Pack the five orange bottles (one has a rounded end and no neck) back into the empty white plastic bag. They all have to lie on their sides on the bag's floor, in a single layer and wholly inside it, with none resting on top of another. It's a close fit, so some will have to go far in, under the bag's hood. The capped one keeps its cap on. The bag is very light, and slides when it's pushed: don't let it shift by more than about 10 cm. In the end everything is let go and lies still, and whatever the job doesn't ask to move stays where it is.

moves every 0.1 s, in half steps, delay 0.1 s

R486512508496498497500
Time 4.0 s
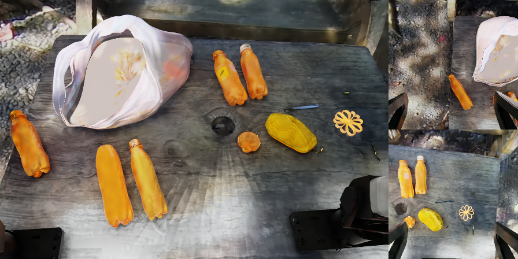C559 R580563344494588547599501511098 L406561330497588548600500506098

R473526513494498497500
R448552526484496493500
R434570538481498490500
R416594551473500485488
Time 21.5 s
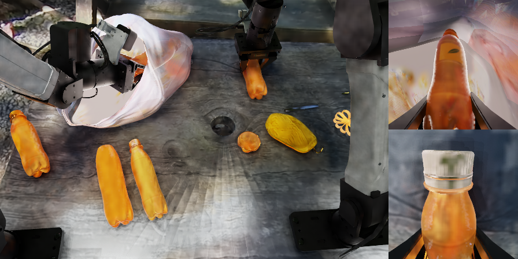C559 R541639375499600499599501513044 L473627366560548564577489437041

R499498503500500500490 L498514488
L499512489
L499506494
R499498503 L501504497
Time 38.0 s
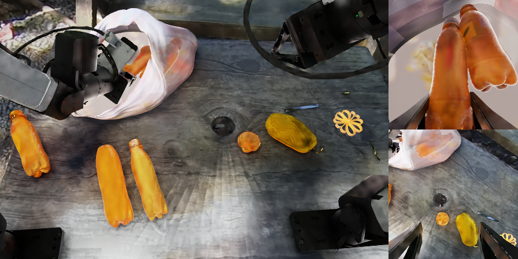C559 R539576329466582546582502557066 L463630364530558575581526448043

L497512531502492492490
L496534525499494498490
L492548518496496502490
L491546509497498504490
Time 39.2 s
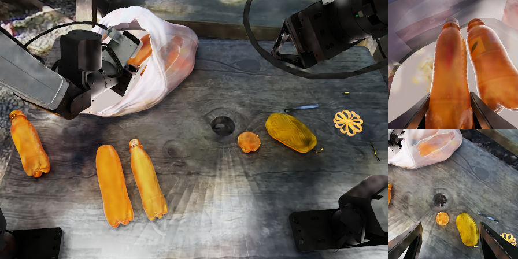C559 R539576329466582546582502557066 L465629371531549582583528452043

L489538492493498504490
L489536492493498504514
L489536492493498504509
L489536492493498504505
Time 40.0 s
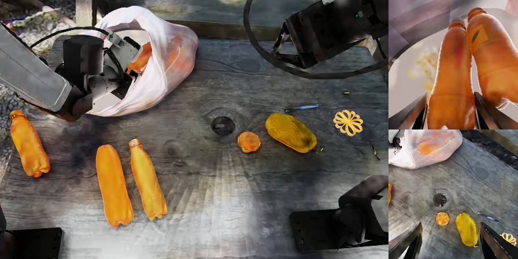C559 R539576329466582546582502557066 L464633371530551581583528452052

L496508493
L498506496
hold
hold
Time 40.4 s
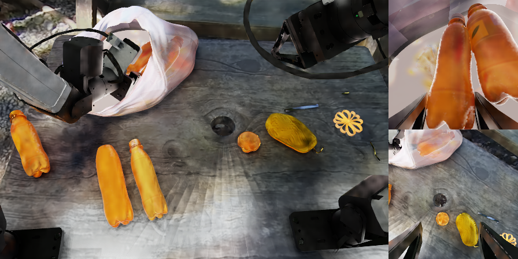C559 R539576329466582546582502557066 L464634370529552581583528452052

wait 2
L499480498495496498500
L499458498491494496500
L500424496490490494500
L500400496493488492500
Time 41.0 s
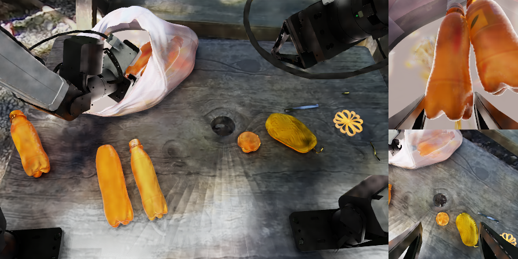C559 R539576329466582546582502557066 L462636367527559576583526451052

L502374495499486487500
L504362491503484485500
L498360462499478482500
L496362438495472482500
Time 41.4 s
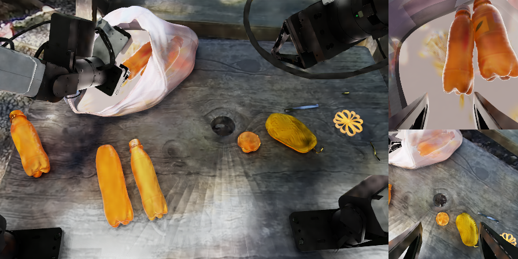C559 R539576329466582546582502557066 L459626363522566572586522454052

L502382401489460481500
L506402378487450480500
L514440360486442478500
L519466360486434478500
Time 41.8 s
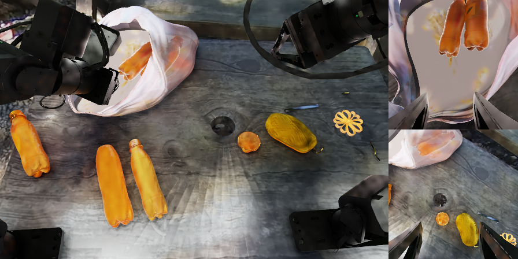C559 R539576329466582546582502557066 L458614340511578561593514465052

L522490358487428477510
L521502356486422475510
L524500366492422473514
L530500372495420471509
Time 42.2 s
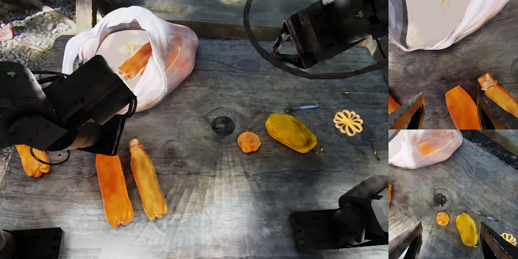C559 R539576329466582546582502557066 L460618310495588548598513486063

L532502389495426471508
L532506396494432473500
L528504414494442473500
L527502424494450476500
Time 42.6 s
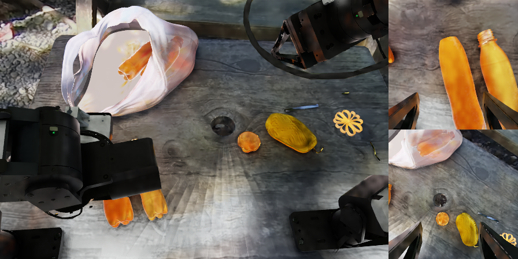C559 R539576329466582546582502557066 L462621293487590542599510510073

L519496451495464482500
L515492473497476486500
L512488489499486489500
L511486491501492493500
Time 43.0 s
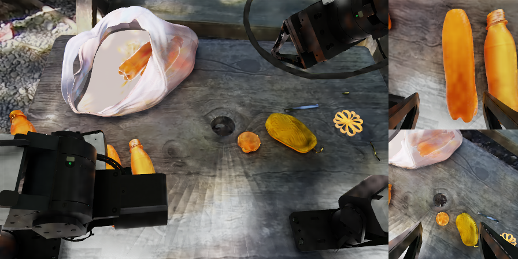C559 R539576329466582546582502557066 L464623284486592537596503529073

L510486492499496494500
L510486492
L509490495
L505492497
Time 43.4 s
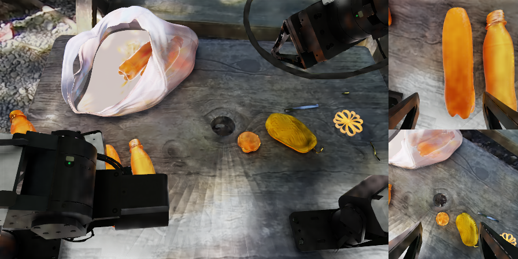C559 R539576329466582546582502557066 L465622283486592536595502531073

L504494498
hold
hold
hold
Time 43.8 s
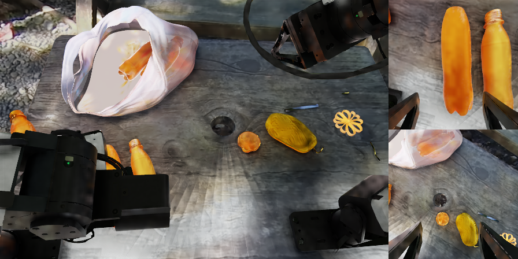C559 R539576329466582546582502557066 L465621283487592536595501531073

hold
L511514491502498499500
L523532483500496500500
L521560484501494502492
L515582490501494502492
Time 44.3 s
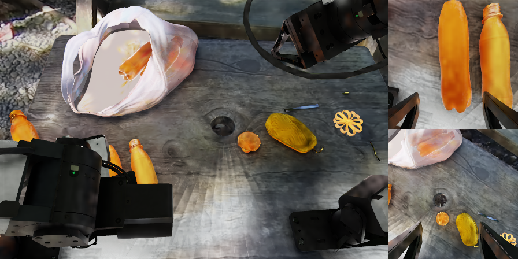C559 R539576329466582546582502557066 L468623281488593536595500531071

L494582494500494504495
L476576497500496512500
L477552499500498512500
L478534501499498510500
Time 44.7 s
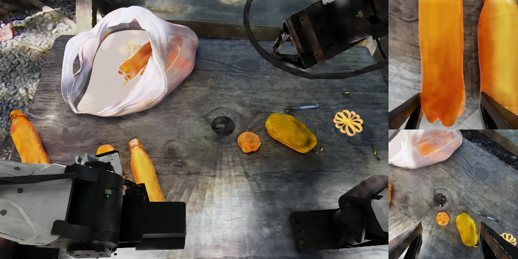C559 R539576329466582546582502557066 L471633280490593536594498533065

L479522500499498507500
L479520500499498507500
L479518500499498507494
L479518500499500507494
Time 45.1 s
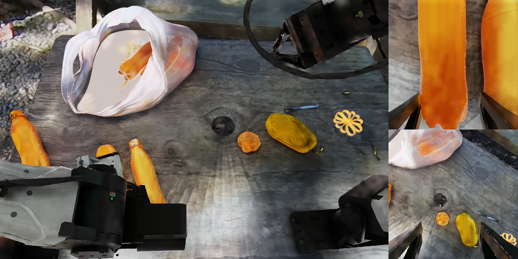C559 R539576329466582546582502557066 L470635280489593536594499533064

L484516500499500507475
L491510500500500504478
L496504502501500502489
L496502502501500502490
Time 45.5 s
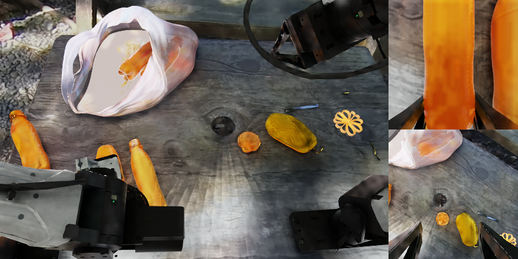C559 R539576329466582546582502557066 L469636280486592536594501533048

L487482509500504504491
L478464519502508508491
L469432531502516508490
L470408544504522507490
L476388568502532504490
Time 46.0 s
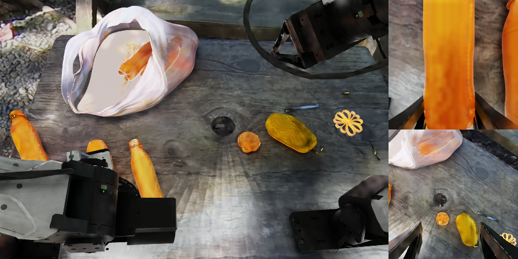C559 R539576329466582546582502557066 L462632282481592535595508531048

L482376588501540502490
L483386619497550504490
L485402638495560507490
L480428655489566513490
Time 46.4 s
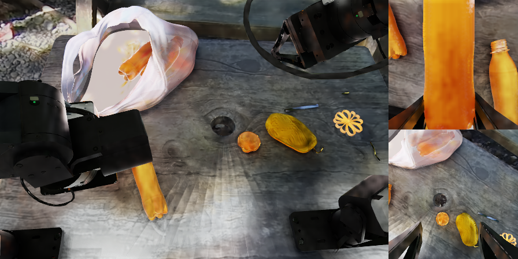C559 R539576329466582546582502557066 L458617294484593534597508524048

L482444658484572513490
L491474653481572515490
L499496642480570513490
L506514622483558511490
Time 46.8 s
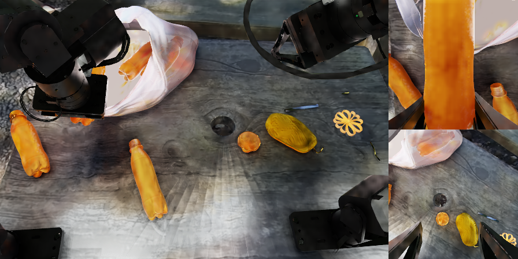C559 R539576329466582546582502557066 L452611323485594529599516499048

L509520607490546508490
L510518581496532505490
L507512562499520503490
L507498542503512501490
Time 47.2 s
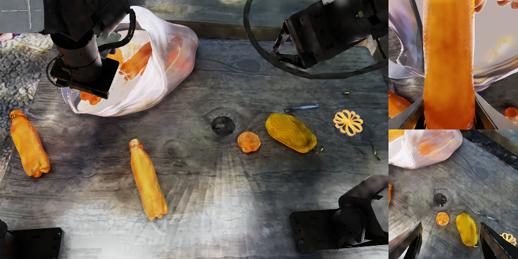C559 R539576329466582546582502557066 L452618337484596523596521479048

L506486531505508497490
L507478526507506496490
L507476526507504496490
L509476525509502495490
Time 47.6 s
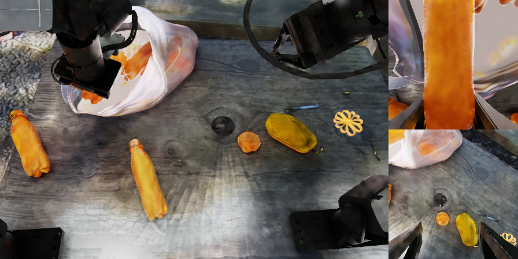C559 R539576329466582546582502557066 L452620339484596522594522476048

L508478523507502496490
L504484516505500497490
L503490510
L502496504
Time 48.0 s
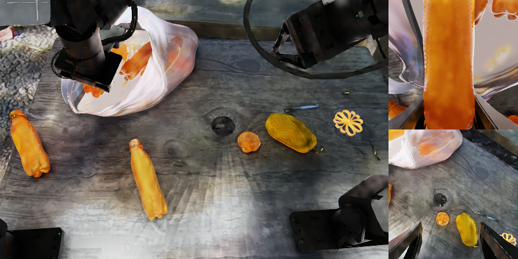C559 R539576329466582546582502557066 L453617342485596525595521476048

hold
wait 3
L502508517501492493490
L504516532499484487490
L499532548501476486490
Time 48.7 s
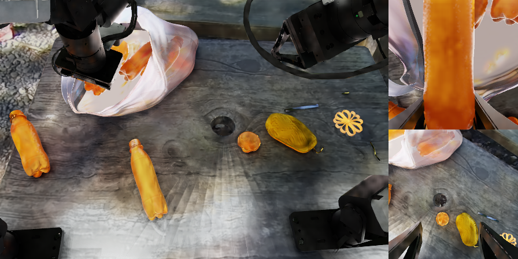C559 R539576329466582546582502557066 L453617344487596526595519477048

L495544553504470486490
L495550544507468492490
L493550533511468494490
L494542522513472495490
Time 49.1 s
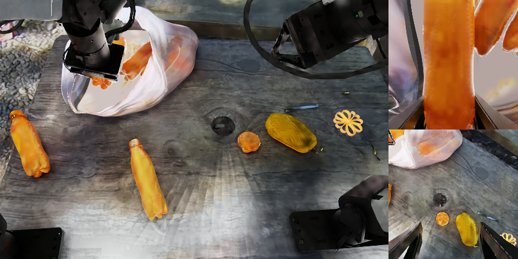C559 R539576329466582546582502557066 L453624353490596528599514490048

L486540508512474498490
L480544488507478501490
L479542482504480500490
L482536480502486499490
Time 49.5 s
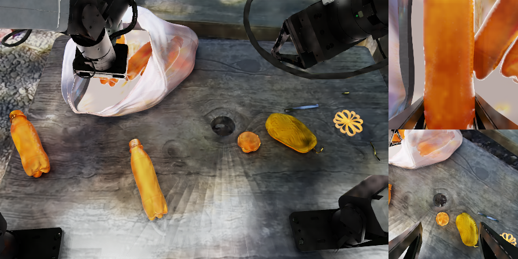C559 R539576329466582546582502557066 L454628358492593536600509501048

L484530479500490500490
L491530475495500496490
L498530471493508492490
L506526469491514489490
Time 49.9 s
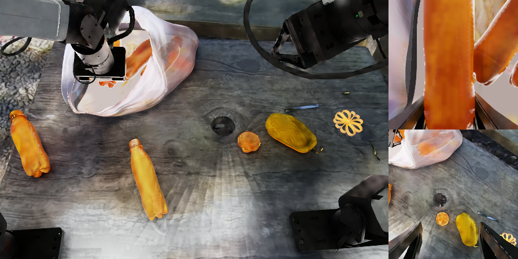C559 R539576329466582546582502557066 L452630359490591540599508507048

L517520465490522485490
L525512470490524482490
L521502479495524482490
L515498482498522483490
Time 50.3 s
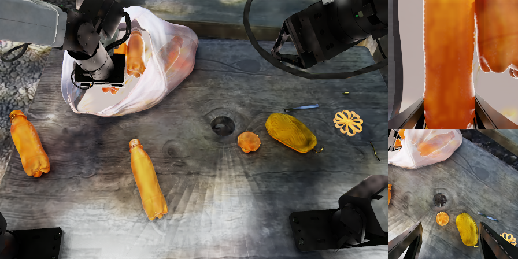C559 R539576329466582546582502557066 L454634357500593537600501498048

L514496481498524483490
L519494480497524481490
L520490482498524480490
L520490482498524480490
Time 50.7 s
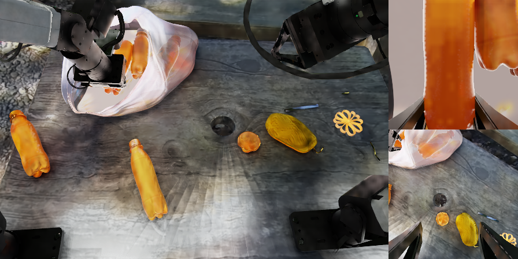C559 R539576329466582546582502557066 L456635357510593535599493490048

L521492479498526480490
L521490479499524482490
L520492478499522485490
L516492480500516488490
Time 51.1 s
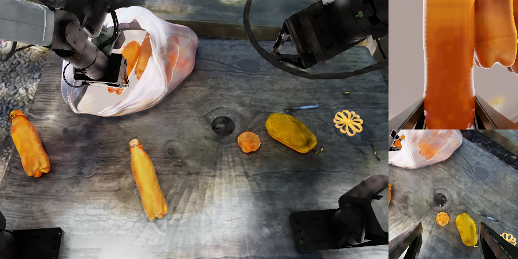C559 R539576329466582546582502557066 L458634357521592532597485480048

L510492481501510493490
L504494482500506496490
L502496483
L502498483
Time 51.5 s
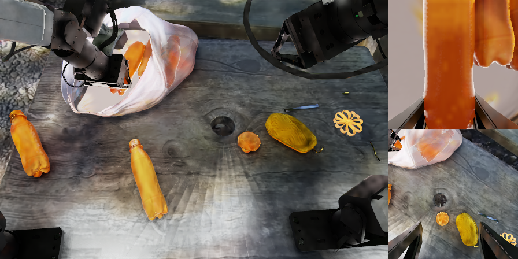C559 R539576329466582546582502557066 L459634357524592531596483476048

L502500483
L502500483
L500500484
L500498484499502498514
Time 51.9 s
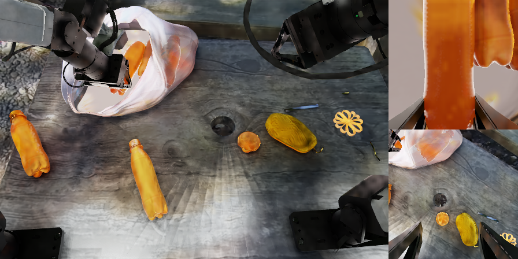C559 R539576329466582546582502557066 L460634357525592531596482476048

L500498484499502498509
L500498484501502497505
L501496486
L501492493
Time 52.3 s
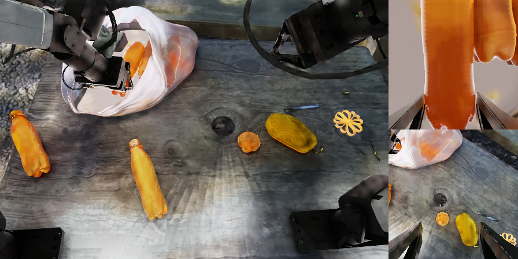C559 R539576329466582546582502557066 L459635355525592530595482476057

L502492499
hold
hold
hold
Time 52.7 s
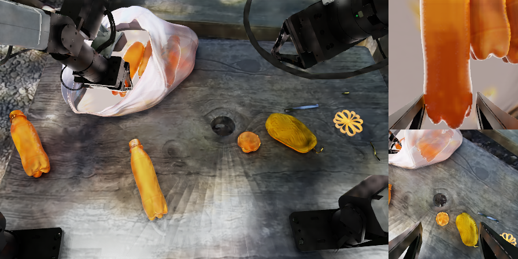C559 R539576329466582546582502557066 L460634355526591531595481475057

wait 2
L496506489489502504500
L493510479477504508500
L491508475469506510500
L495504491469506510500
L492514490464506513500
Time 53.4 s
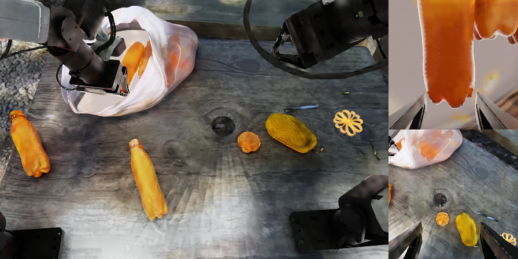C559 R539576329466582546582502557066 L458634349522596518595482476057

L490524485459504513500
L492522490466504512490
L495520496469502510490
L500516504483502507482
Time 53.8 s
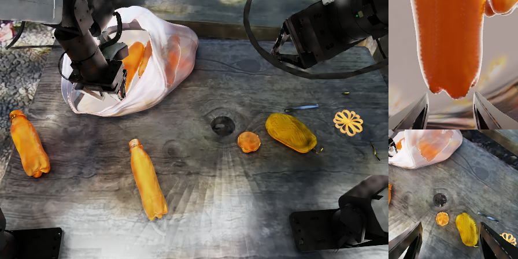C559 R539576329466582546582502557066 L457635345516599497596484477050

L503514510494500506486
L508512518508498507481
L511512528517498511488
L509512534525496509494
